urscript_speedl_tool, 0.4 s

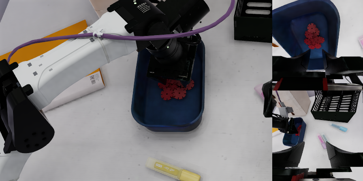R 126 539 267, -16 41 90, 95 30 3, 82. L -88 633 367, 6 96 26, 96 2 -30, 45. Camera 689, -24 85 47, 96 27 0

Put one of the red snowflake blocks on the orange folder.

speedl(in_tool([0.000, 0.000, 0.000, 0.00, 0.00, 0.00]), a=5) # right
rq_move(0) # right
speedl(in_tool([0.047, -0.003, 0.026, 0.10, 0.34, -0.07]), a=5) # left
rq_move(119) # left
